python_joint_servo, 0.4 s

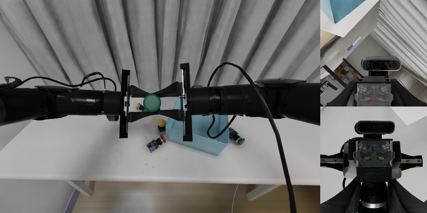R joints 17 94 -61 93 62 18, 308 2 300, 16 97 -19, -71 -2 -70, 28. L joints -14 100 -62 -93 64 -15, 335 9 274, 17 -96 -20, 71 -2 70, 34. Camera 88 -8 486, 75 0 -66, -1 -100 0
right.servo_j([0.297, 1.643, -1.062, 1.615, 1.078, 0.314])
right.gripper.move(0.028)
left.servo_j([-0.250, 1.740, -1.090, -1.627, 1.115, -0.270])
left.gripper.move(0.034)

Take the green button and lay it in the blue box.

right.servo_j([0.296, 1.643, -1.062, 1.615, 1.079, 0.315])
right.gripper.move(0.000)
left.servo_j([-0.250, 1.742, -1.091, -1.624, 1.116, -0.286])
left.gripper.move(0.050)
